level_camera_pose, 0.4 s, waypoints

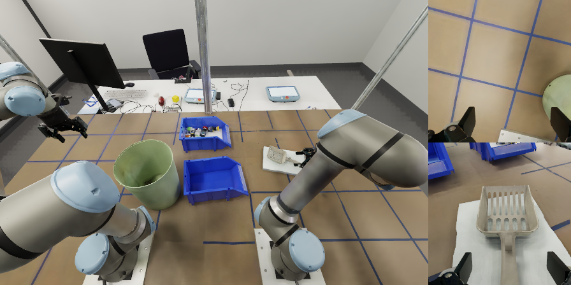R 462 858 595, -77 55 33, 40 1 92, 88. L -616 538 495, 0 100 0, 97 0 26, 88. Camera 917, -2 76 65, 100 3 0
R615715399423555533540501592088 L346635374500600500597500526088

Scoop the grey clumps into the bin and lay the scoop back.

R618707398423555533540501592088
